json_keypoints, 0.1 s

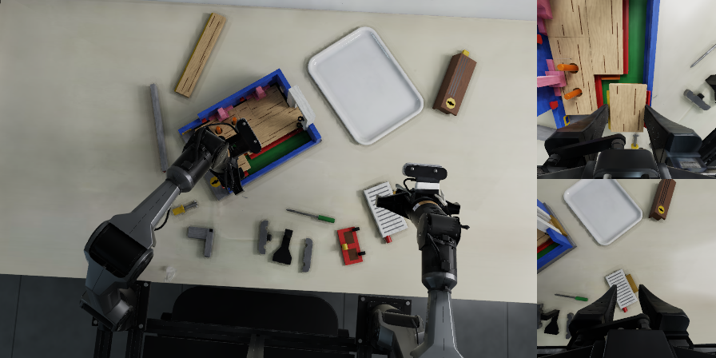R 280 -317 157, 40 0 -92, -2 -100 -1, 37. L 329 81 76, 3 -10 -99, -84 -55 3, 59. Camera 127 -26 1315, 14 1 -99, 7 -100 0
{"right": {"points": [232.4, -316.7, 266.8, 281.1, -288.3, 157.1, 279.8, -345.5, 156.6]}, "left": {"points": [325.0, 93.4, 195.0, 295.6, 59.4, 77.0, 361.5, 102.5, 74.4]}}

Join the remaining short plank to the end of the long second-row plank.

{"right": {"points": [232.2, -316.9, 266.7, 281.1, -288.0, 157.1, 279.8, -345.8, 156.5]}, "left": {"points": [332.7, 89.9, 180.6, 324.5, 66.0, 61.7, 356.6, 87.9, 61.4]}}
